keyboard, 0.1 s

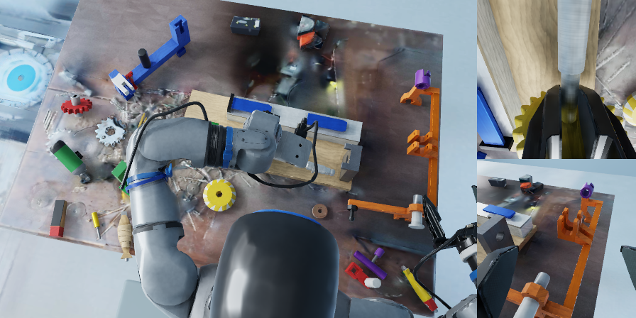R 352 715 169, -19 26 95, 98 2 20, 82. L 40 798 279, 3 99 15, -30 15 -94, 12. Camera 859, 0 95 31, 100 0 0

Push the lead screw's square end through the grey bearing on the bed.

L> f1 q1 x12
